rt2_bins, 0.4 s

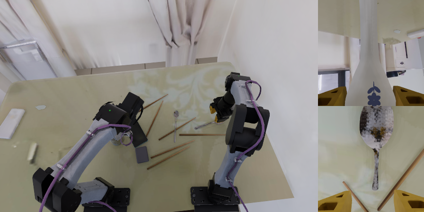R 343 -271 75, -7 23 -97, -96 -28 0, 35. L 275 219 235, 51 61 -60, -73 68 7, 39. Camera -93 -16 915, 51 2 -86, -1 -100 -2

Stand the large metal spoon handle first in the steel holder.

0 128 128 128 128 128 128 162 128 128 128 128 128 128 255
